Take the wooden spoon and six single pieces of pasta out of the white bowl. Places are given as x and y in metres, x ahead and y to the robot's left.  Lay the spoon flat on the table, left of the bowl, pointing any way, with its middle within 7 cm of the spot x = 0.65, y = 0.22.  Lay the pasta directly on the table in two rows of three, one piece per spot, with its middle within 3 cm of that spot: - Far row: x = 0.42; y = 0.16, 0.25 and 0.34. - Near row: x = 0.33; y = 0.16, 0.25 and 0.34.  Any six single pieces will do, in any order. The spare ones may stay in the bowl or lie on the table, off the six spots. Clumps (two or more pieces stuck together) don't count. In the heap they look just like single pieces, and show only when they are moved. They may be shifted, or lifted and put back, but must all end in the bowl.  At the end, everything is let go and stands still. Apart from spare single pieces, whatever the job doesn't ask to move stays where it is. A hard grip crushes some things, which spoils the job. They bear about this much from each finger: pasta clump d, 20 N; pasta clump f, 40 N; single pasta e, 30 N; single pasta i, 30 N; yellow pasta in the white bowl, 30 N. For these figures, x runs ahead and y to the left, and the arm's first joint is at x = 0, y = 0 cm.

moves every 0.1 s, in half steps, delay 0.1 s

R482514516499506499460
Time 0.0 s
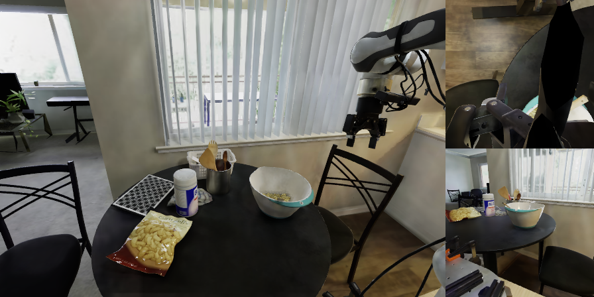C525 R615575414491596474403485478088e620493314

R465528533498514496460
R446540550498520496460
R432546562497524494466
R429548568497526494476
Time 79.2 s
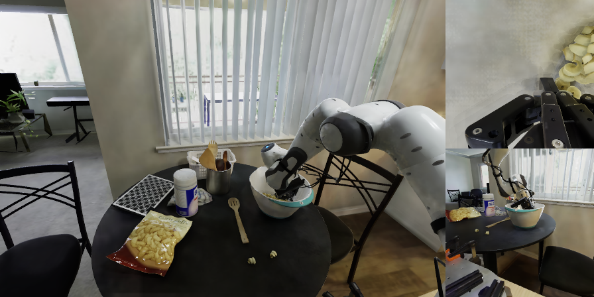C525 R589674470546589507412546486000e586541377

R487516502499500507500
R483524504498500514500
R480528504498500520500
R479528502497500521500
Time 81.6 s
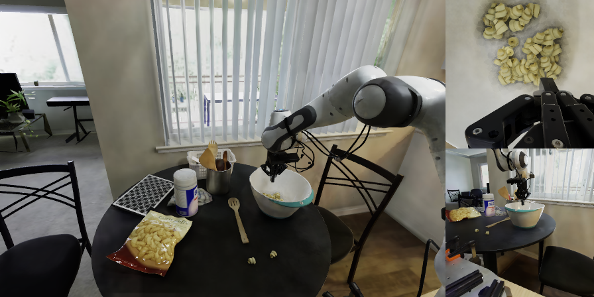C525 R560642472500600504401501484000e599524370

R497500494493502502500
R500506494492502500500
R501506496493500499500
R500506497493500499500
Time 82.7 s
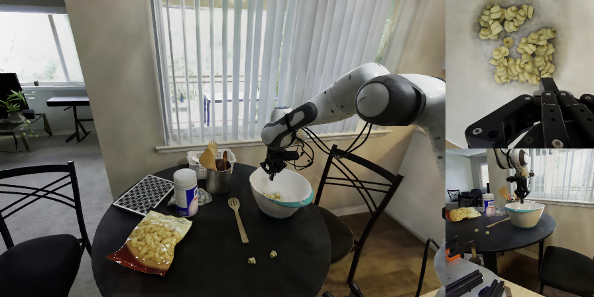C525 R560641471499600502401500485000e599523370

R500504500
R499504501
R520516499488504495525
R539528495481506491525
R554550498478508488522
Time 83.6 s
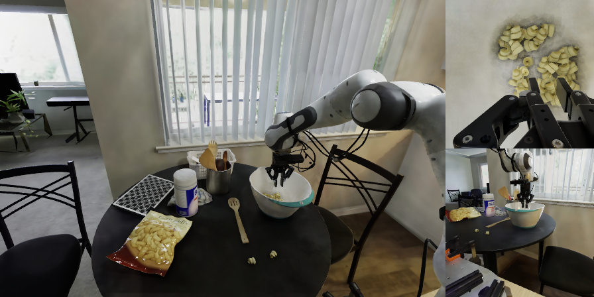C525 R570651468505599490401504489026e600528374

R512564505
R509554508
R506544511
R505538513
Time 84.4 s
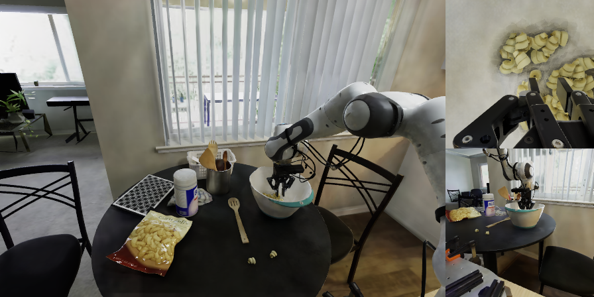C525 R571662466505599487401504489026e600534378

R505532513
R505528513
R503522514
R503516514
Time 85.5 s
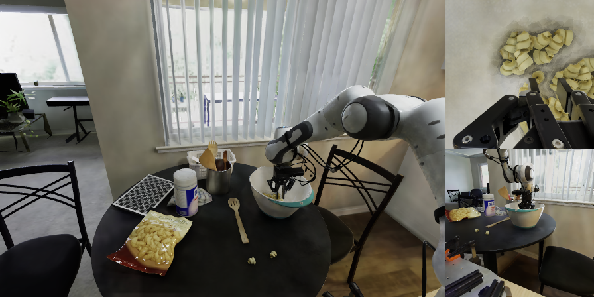C525 R572665467505599488401504490026e600536379

R499506507
R497504506
R497504506
R499504504
R499506504
R499506504
R499506504
R499504504
R499504504
R497504503
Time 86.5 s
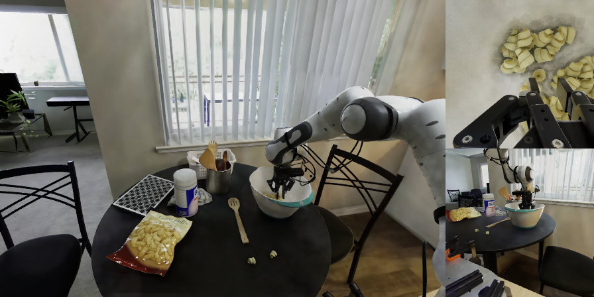C525 R572666467505599488401504490026e600536379

R499504501
hold
hold
hold
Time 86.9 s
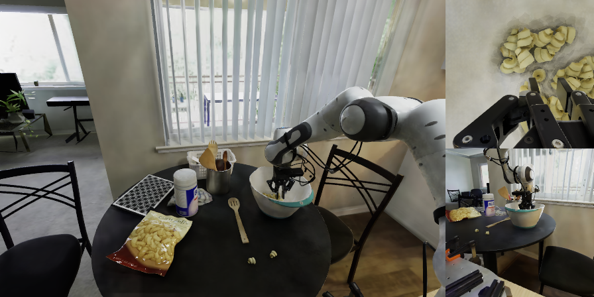C525 R572666467506599488401505489026e599537379

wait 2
R500518500499506504500
R503536500498512509500
R504548498496514510500
R507552498496514510500
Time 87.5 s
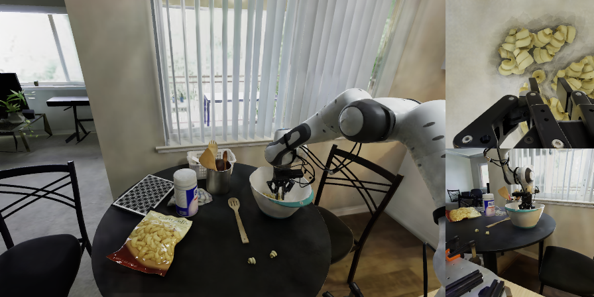C525 R573671467503599487400502493026e599539380

R506538500499510507500
R500530500499506504500
R496522499499504504500
R494520497
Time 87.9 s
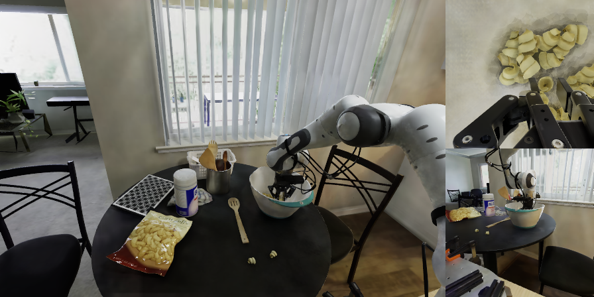C525 R574676467501599486400501496026e600542382

R494514497
R494514497
R494514497
R494516497
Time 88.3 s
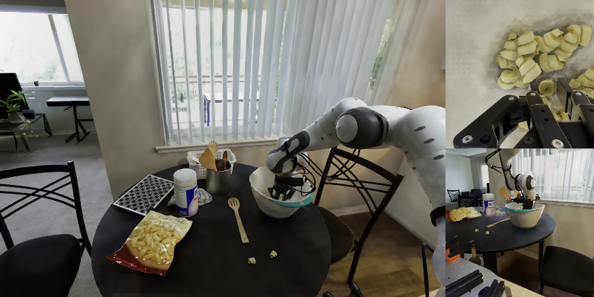C525 R574678467501599486400501496026e600543382

R494518497
R496516496
R497514494
R497512494
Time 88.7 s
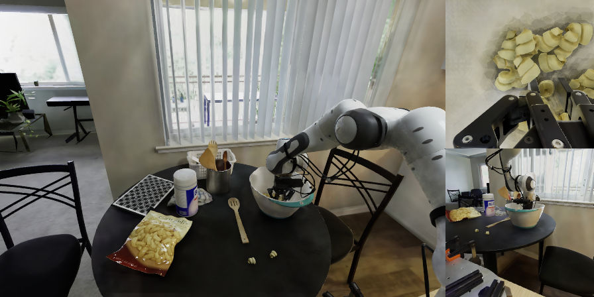C525 R573679467501599487400500496026e600544383

R497512494
R497512494
R497510494
R497510494
R497510494
R497510494
R497510494
R497510494
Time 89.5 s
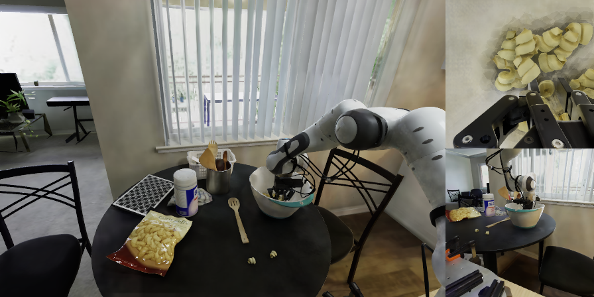C525 R573679467500599487400500497026e600544383

R497510494
R497510494
R497510494
R497508492
R495508490
R495508490
R495508490
R495508490499502501478
R495508490499502501478
R497506492500502500481
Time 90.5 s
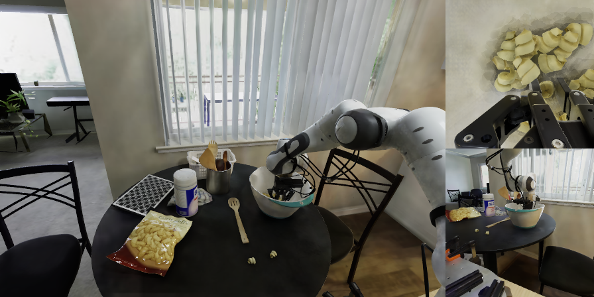C525 R573680466500599486400499497016e600544383

R498500493500500500487
R498500493500500500487
R498500493500500500487
R500480494
R500460494
R501438496
R501416496
R504388498504502501490
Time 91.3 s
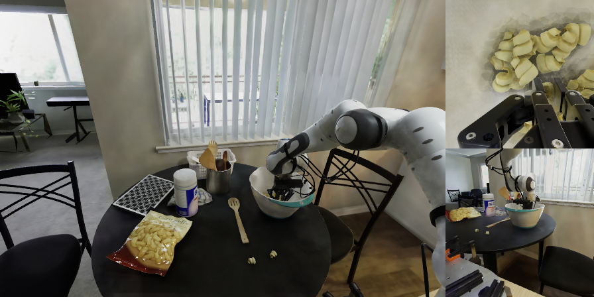C525 R572677468499599488400499497016e600542382

R506368497506502500490
R498348487510500498490
R488336481511500497490
R470334470514502497490
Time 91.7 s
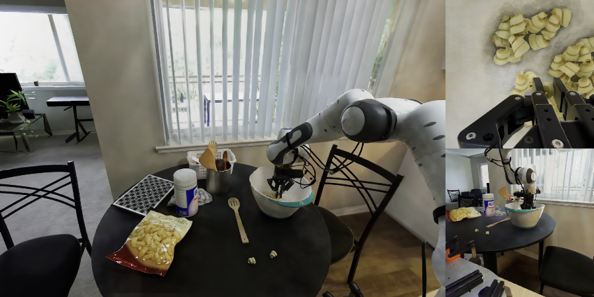C525 R570662472498600494400498496016e600535378

R457338464515502495490
R452348458515502495490
R452360458515502495490
R464382462514502494490
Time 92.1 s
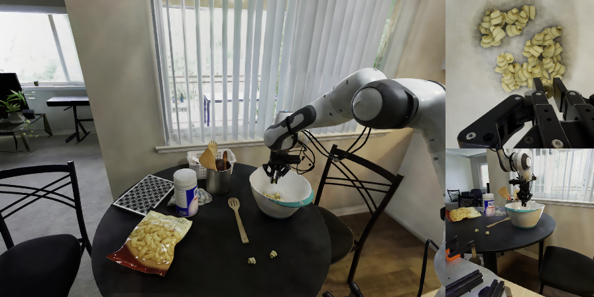C525 R559640471496600503400496496016e599523369

R479402467512502492490
R499432472508502491490
R512456475505502491490
R520472478502502491490
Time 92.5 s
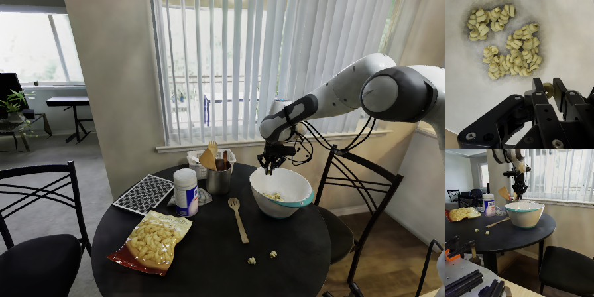C525 R555632470497600507400497496016e598518365

R523478481501502493490
R522478482501502493490
R521476484503502494490
R519476485503502494490
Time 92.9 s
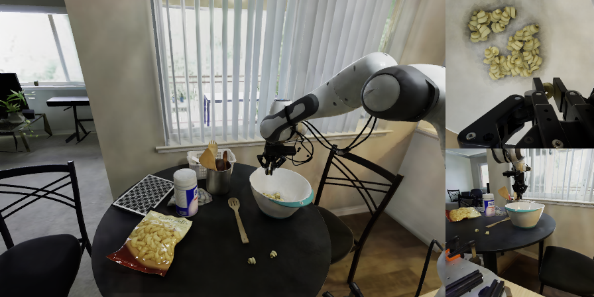C525 R555633469497600506400497496016e598517364

R518476484503502494490
R518474484503502494490
R518474484503502494490
R518474484503502494490
R518474484503502494490
R518474484503502494490
R515476487503502494490
R511482488
R505490491
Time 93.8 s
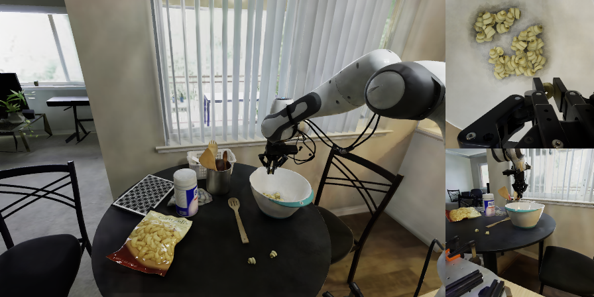C525 R557630468499600507400499497016e599516362

R503498494
R503502497
hold
hold
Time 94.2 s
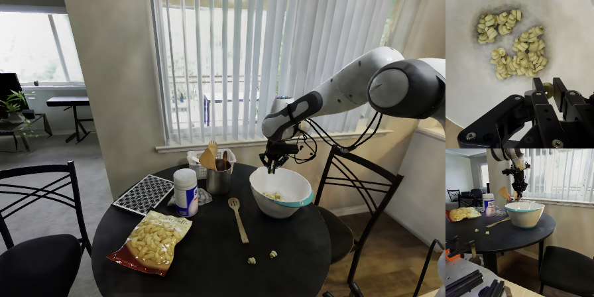C525 R557630467499600507400500497016e599515361

hold
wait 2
R503500473
R506502446
R508504420
